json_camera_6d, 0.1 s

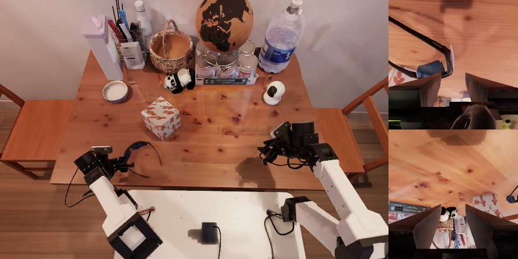R 255 62 852, -47 -2 88, -75 53 -39, 35. L -300 123 930, 9 -20 98, -99 4 10, 35. Camera 942, -1 -48 -88
{"right": {"position": [0.255, 0.062, 0.852], "rotation": [0.461, 0.847, 0.265, -0.752, 0.531, -0.391], "gripper": 0.035}, "left": {"position": [-0.300, 0.123, 0.930], "rotation": [0.057, 0.978, 0.199, -0.994, 0.038, 0.099], "gripper": 0.035}}

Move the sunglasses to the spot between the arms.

{"right": {"position": [0.255, 0.062, 0.852], "rotation": [0.461, 0.847, 0.265, -0.752, 0.531, -0.391], "gripper": 0.035}, "left": {"position": [-0.297, 0.122, 0.926], "rotation": [0.055, 0.978, 0.202, -0.993, 0.033, 0.112], "gripper": 0.035}}
